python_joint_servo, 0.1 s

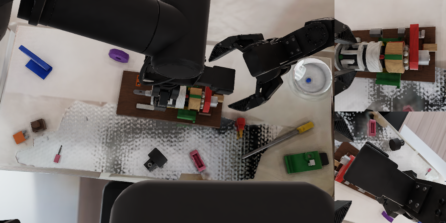R joints -122 -30 160 -106 -53 -22 24, 356 -51 160, -18 58 -79, 88 46 14, 100. L joints 80 167 60 -106 88 69 2, 341 69 80, 2 11 -99, -100 3 -2, 48. Camera 135 36 855, 21 2 -98, 9 -100 0
right.servo_j([-2.127, -0.519, 2.801, -1.850, -0.926, -0.392, 0.419])
right.gripper.move(0.100)
left.servo_j([1.394, 2.922, 1.055, -1.844, 1.538, 1.207, 0.031])
left.gripper.move(0.048)

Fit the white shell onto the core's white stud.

left.servo_j([1.400, 2.928, 1.058, -1.835, 1.536, 1.208, 0.032])
left.gripper.move(0.003)
